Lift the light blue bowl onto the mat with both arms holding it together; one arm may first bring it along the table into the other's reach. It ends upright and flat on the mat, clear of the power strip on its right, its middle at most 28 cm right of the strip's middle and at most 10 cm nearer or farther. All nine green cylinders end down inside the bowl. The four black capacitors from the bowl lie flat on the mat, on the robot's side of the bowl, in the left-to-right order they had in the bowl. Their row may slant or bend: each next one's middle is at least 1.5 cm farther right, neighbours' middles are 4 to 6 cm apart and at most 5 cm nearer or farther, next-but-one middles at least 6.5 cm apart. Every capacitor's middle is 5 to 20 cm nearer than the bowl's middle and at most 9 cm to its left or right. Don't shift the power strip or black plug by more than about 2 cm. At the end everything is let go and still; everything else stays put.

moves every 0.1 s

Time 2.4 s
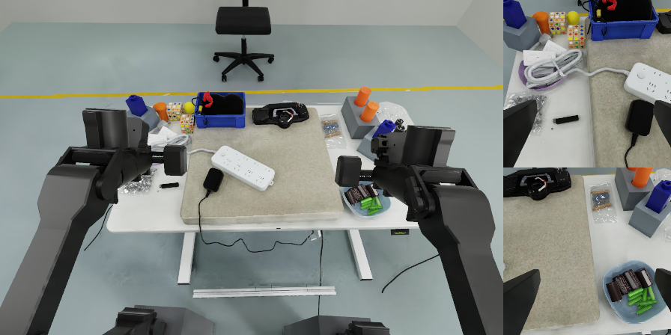C555 R571612333505564576600498495086 L445612340503564577600500496087

R504504499499501501460
R508507498498503502460
R517516496496506505461
R524522496495509508482
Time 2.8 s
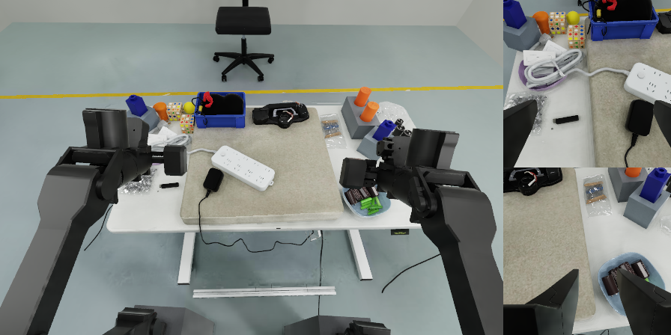C555 R576616332507568573599502489030 L445612340503564577600500496087

R534531494493512511500
R539536492491514513500
R543540491490515515500
R543539491490515514500
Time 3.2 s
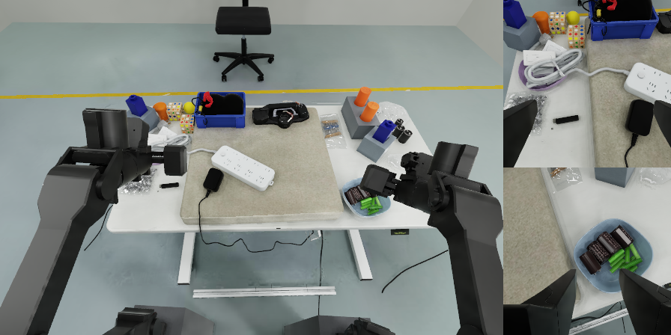C555 R592631329507578563593517468032 L445612340503564577600500496087

R542540491490515514500
R541540492491515514500
R538542496492514513500
R535544500492513511500
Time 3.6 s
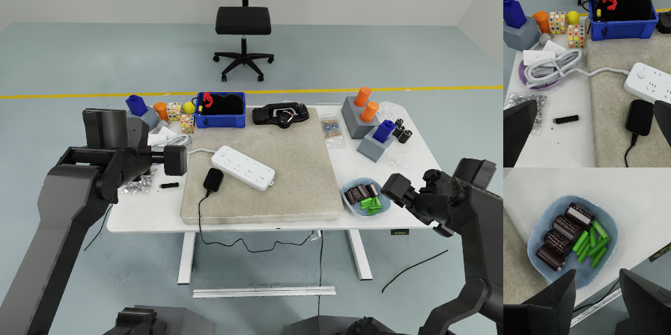C555 R608648326504586551580528447032 L445612340503564577600500496087

R526542506494509508500
R519539509496507506500
R509527510499503503500
R504518507
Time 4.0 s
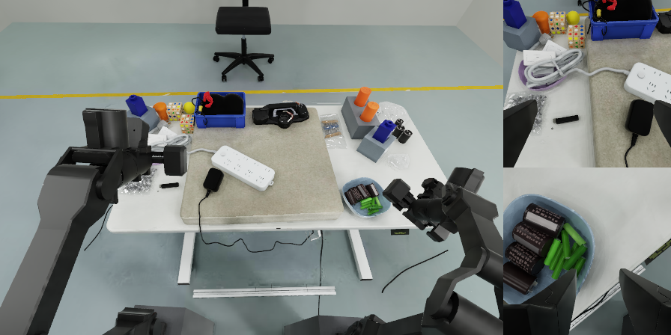C555 R614662329502589546573530439032 L445612340503564577600500496087

R501508504
R500502502
hold
hold
R501502502
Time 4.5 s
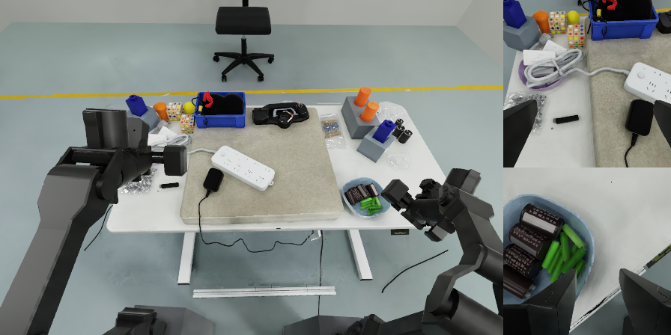C555 R614663330502589546573530439032 L445612340503564577600500496087

R501506504
R500515510
R500521514
R501523513
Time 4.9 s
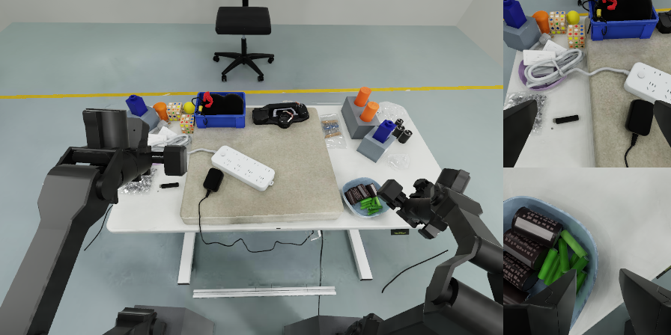C555 R615669334502588547573530439032 L445612340503564577600500496087

R501521512
R501515509
R500511506
R501505502500501500468
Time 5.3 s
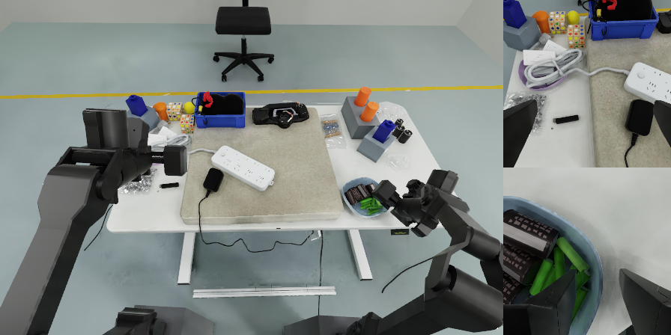C555 R615675337502588547573530439024 L445612340503564577600500496087

R500502501500501500468
R500500500500500500483
hold
hold
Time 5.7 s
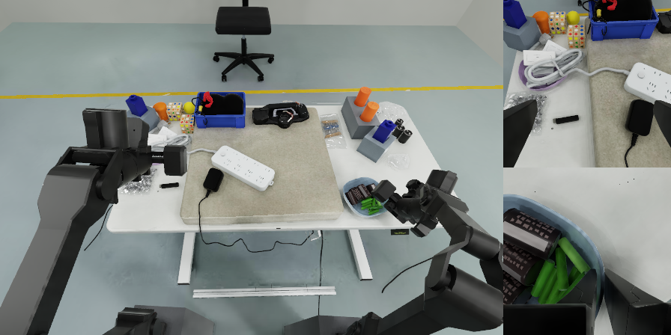C555 R615675337502588547573531439003 L445612340503564577600500496087

hold
hold
L506502498500502500460
L512503497501504500460
L525506493502510501460
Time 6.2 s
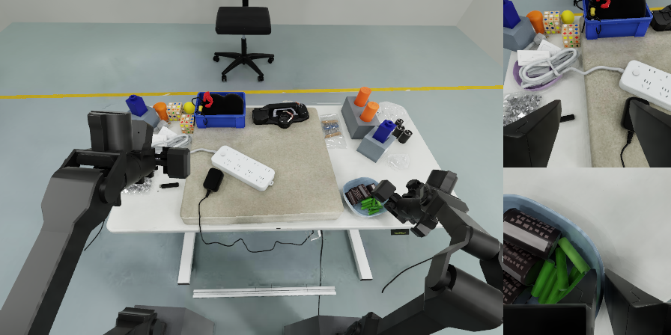C555 R615675337502588547573531439003 L448613339506564577600500492040

R501500498500499500497 L537507491504514502482
R500500498 L551510487505519503500
R500500497500497500497 L559512484506522502500
R500501497500497500497 L563513483506524503500
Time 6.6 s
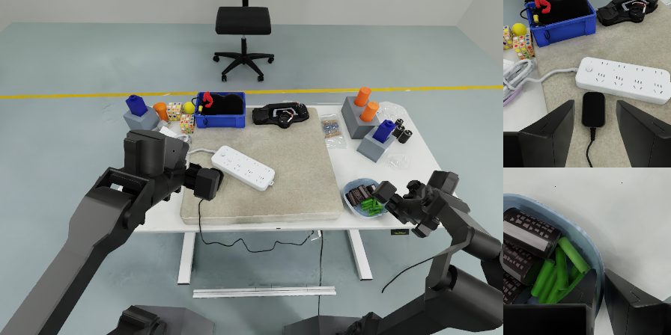C555 R615675336501588547575530441003 L469617334525559577594505466031

R500500497500497500497 L564512483506524502500
R500500496500497500497 L564513483506524502500
R501500495500496500497 L564512482507523502500
R501500495500495500497 L563513482506523503500
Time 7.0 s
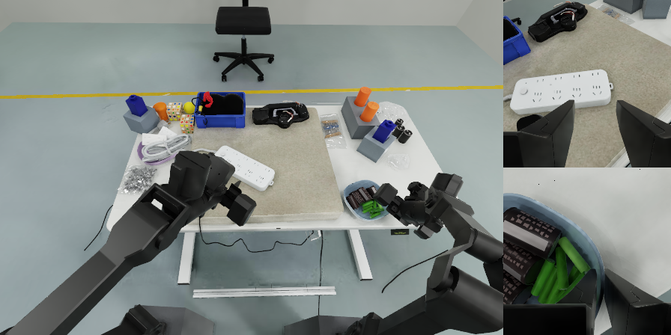C555 R615675334498588547577531444003 L495622327548554570577512438031

R500500495500495500497 L564512482506524503500
R501499495500495499497 L563512483506524503500
R500500495500494499497 L564512482506524502500
R500500494500494500497 L563510482507524502500
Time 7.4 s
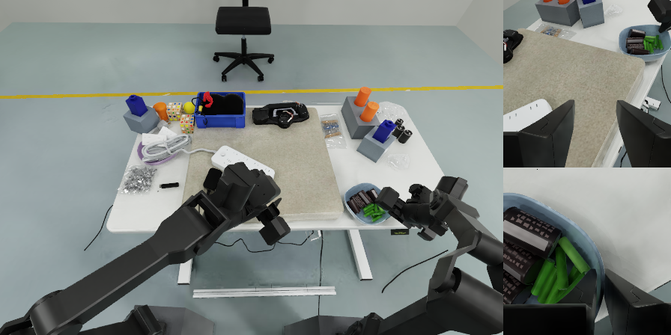C555 R616675332495588546581530450003 L520628321567551555552520417031

R500500494500494500497 L563511482507524502500
R500500494500494500497 L563513483506523502500
R500500495500495499497 L562515484506522502500
R500500495500495500497 L561517486506520502500
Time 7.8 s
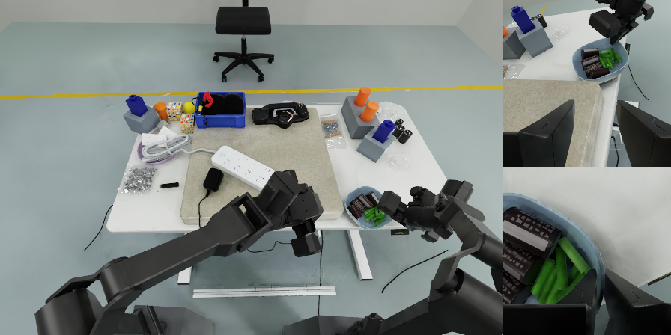C555 R616675330492588546584530456003 L542633315578550537527527408031

R500500495500496500497 L560521488506518502500
R500499496500496500497 L558526491504515501500
R500500496500497500497 L556529493504514501500
R500500497500497499497 L552531497503511500500
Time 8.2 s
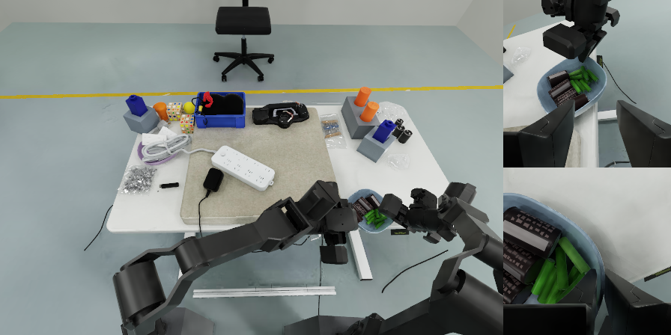C555 R616675328489588545587530461003 L569645311584550520503534406031

R500500498 L550535499503508500500
R500500498500498500497 L544535501502505500500
L538533502501503500500
L525523503
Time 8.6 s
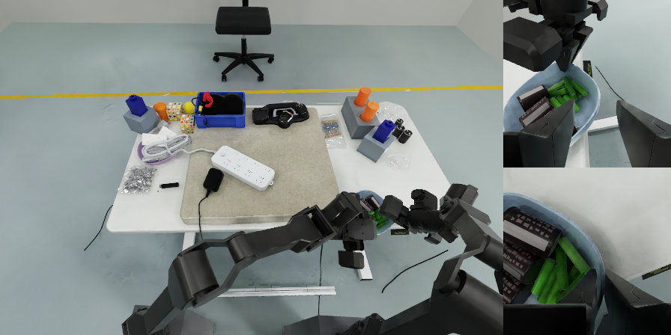C555 R616675328489588545588530463003 L585659311585550515496535407031

R501499500500499500497 L515516502
L507505502
L503500501
hold
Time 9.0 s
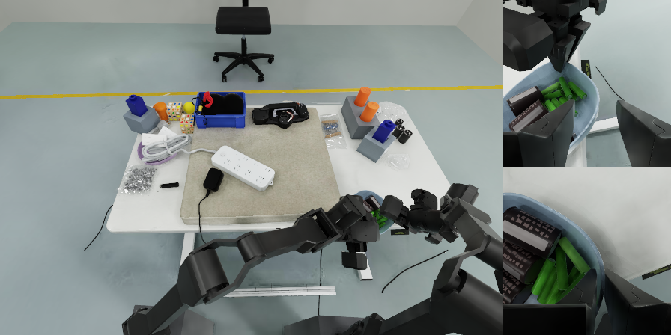C555 R616675328488589545588530463003 L588662311586550515496536407031

hold
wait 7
L503504500
L506507502
L514515503501501500500
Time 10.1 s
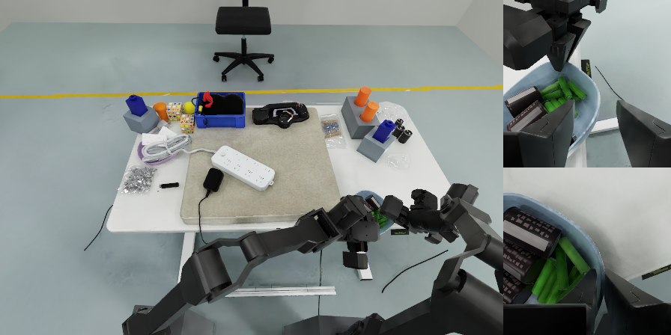C555 R616675328488589545588530463003 L589664312586549515496536407031

L521521505
L523521505
L522518504
L516511503
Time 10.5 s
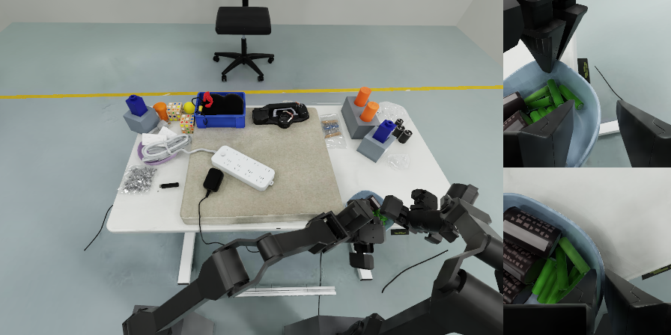C555 R616675328488589545588530463003 L598672314586549515495536407031

L512506502
L506503501500501500469
L502502500500501500469
L500500500501500500483
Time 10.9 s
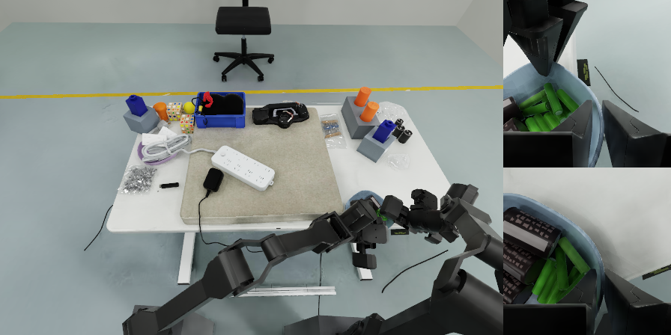C555 R616675328488589545588531464003 L600674314586549515495536407005

L500500500500500500495
L500501500500500500495
L500500499500500500495
hold
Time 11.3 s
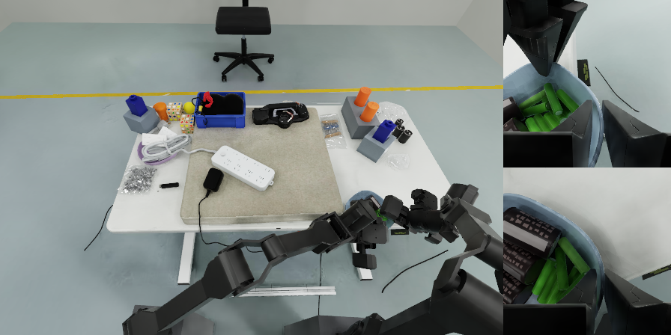C555 R616675328488589545588531464003 L600674314586549515495537407005

hold
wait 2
R499495500 L499496500
R499491500 L499491500
R499480500500499500497 L498481500
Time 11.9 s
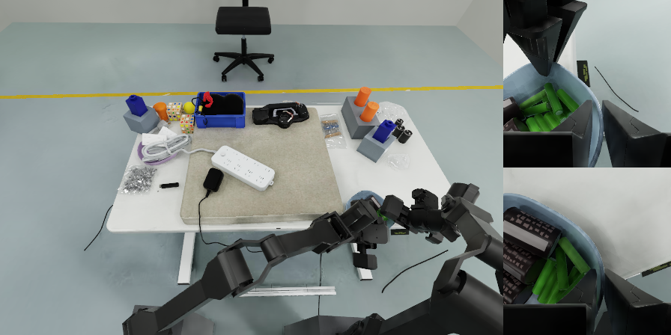C555 R615674327488589544588530463003 L600672314585550515495536407005

R497471501 L498471501500498499495
R495464502501498499497 L496466501
R494462503501497499497 L496462501500497500495
R488467510501496500497 L490468508500496500495
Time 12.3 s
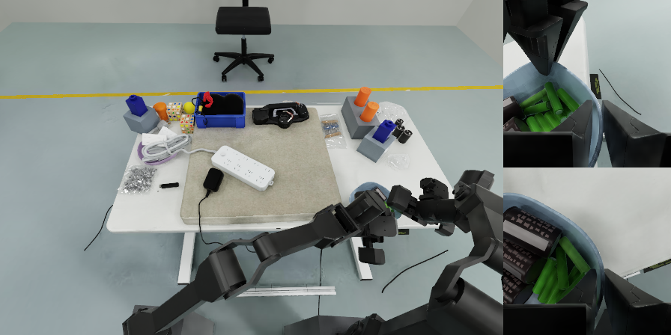C555 R614660328487589544589530466003 L598659315585550518498537407005

R482474517500495500497 L484476514500495500495
R473485527500493499497 L476488522500493500495
R467493533500492499497 L471495528499492500495
R462498537500491500497 L468500532499491499495
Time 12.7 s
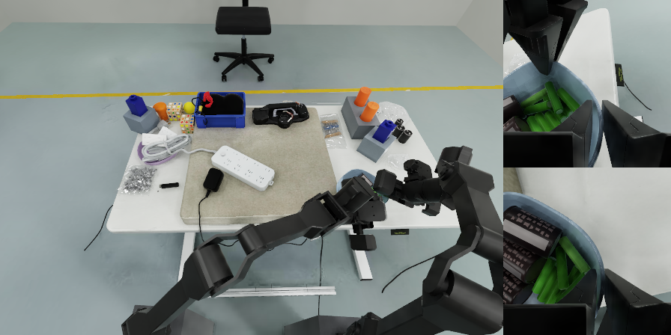C555 R602656339483589542592529475003 L588654324583550526508536407005

R462497538501491500497 L467499533500491499495
R461497539501490500497 L467500533499491500495
R461498538500490500497 L466500535499491500496
R461497539500490499497 L466500534500491499496
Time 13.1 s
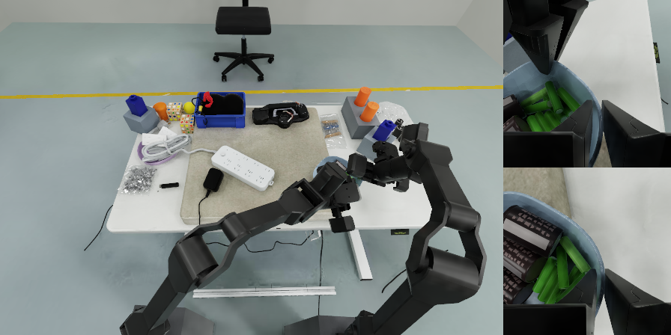C555 R587656355478589539595529487003 L574654338579550536520535409005

R460498538500491499497 L467500535500491499496
R462498536501492500497 L469501531499492500496
R465497535501492500497 L470499531500492500496
R473502526500494500497 L477504523500494500496
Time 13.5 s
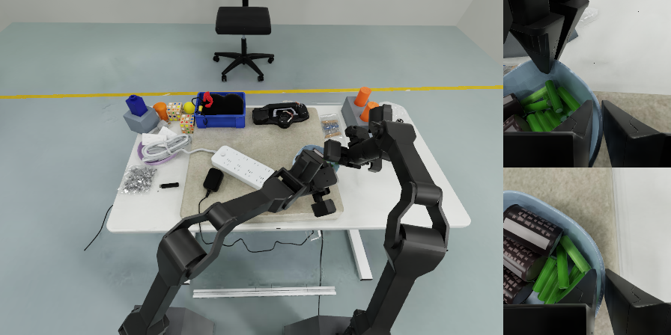C555 R574656367474590536596529497003 L563655349575550544529535411005

R480507519500495500497 L485510516500496499496
R489511510 L493511508
R496510505 L498510503
R499505501 L500504501
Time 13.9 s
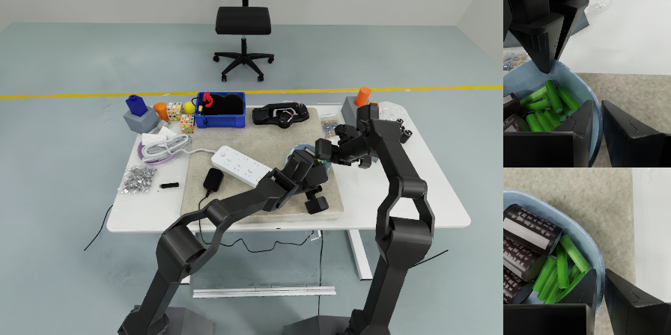C555 R569660372473590535596528501003 L559659354573549548533535413005

hold
hold
L502500499
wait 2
R500500500500500500523 L501499499500500500522
R500501499500500500523 L500500499500500500522
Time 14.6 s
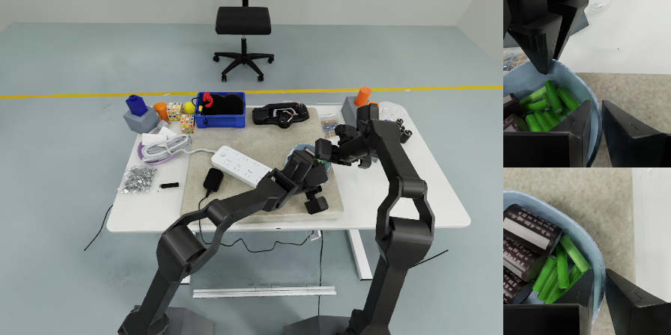C555 R569660372473590535596528501007 L559659354573549547533535412007

R500499500500500500519 L500500500500500500518
hold
R501495499 L495494499
R502492497 L491490494
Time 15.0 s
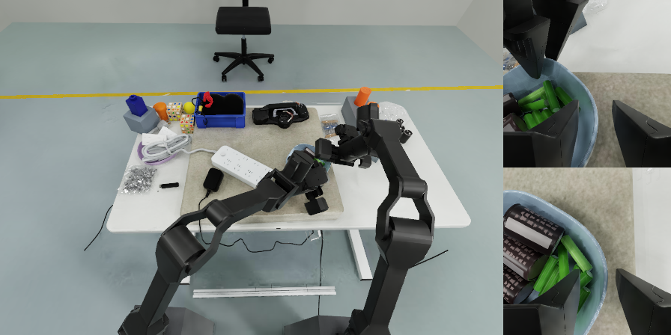C555 R569659372473590535596528501026 L558658353573549547533535412025

R504481493 L480480487499499500500
R506474490 L472474482
R501475490500503498534 L462472477494494499500
R495479492500507497534 L456474473489489499500
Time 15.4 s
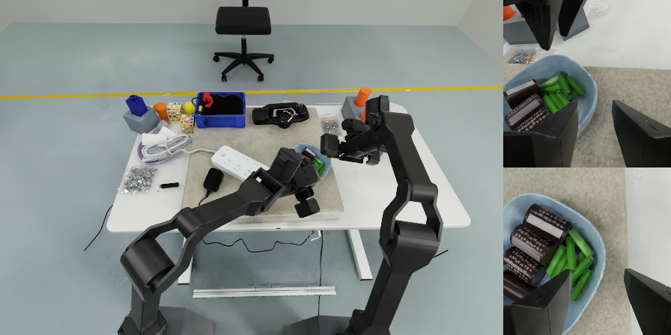C555 R570651369474590536596528500039 L548649347573550547535532412025

R483489497500512494521 L451476471485485498500
R477498500499516492500 L450476471484484498500
R471502502499517491500 L447478474485483497500
R471504501499518491500 L444479476486482498500
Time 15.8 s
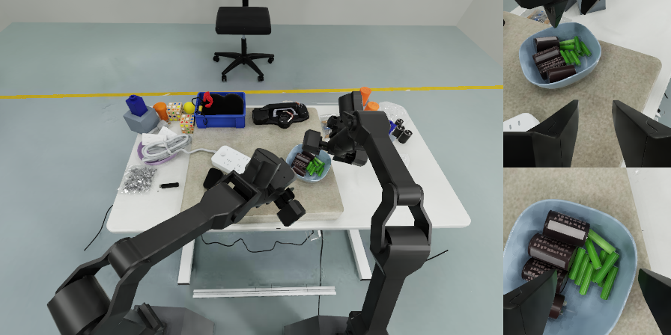C555 R560649369494592538596516479061 L526638334562559552557511419025

R471503501499519491500 L440481483489482498540
R470502502499518491500 L438483487491482498540
R473502502499516492500 L434486494494482498540
R476502501499515493500 L434486498495483499525
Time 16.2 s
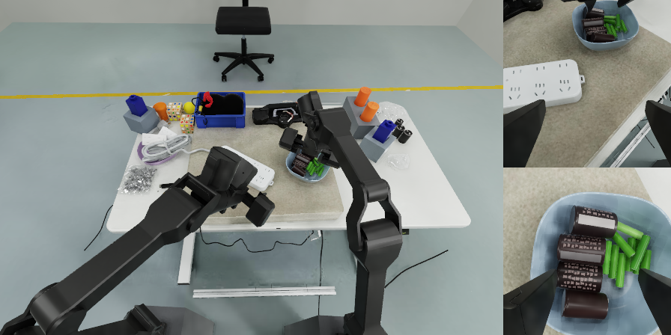C555 R548650369514592537590503457061 L500630330549564559576501435079

R484502501500511495500 L439490503497484500511
R490501501500507497500 L447491504499487500500
R496501500500503498500 L464495503500491500500
L477497503500495500500
